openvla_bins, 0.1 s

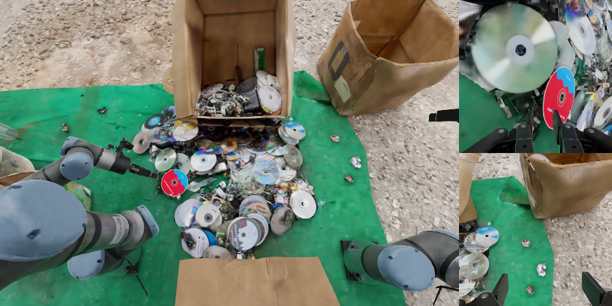R 583 -95 532, 2 -10 99, 100 2 -1, 88. L -331 97 863, 71 39 59, 63 4 -78, 28. Camera 895, -2 -40 -92

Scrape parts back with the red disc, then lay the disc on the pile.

128 128 128 128 128 128 255 128 128 128 128 128 126 81
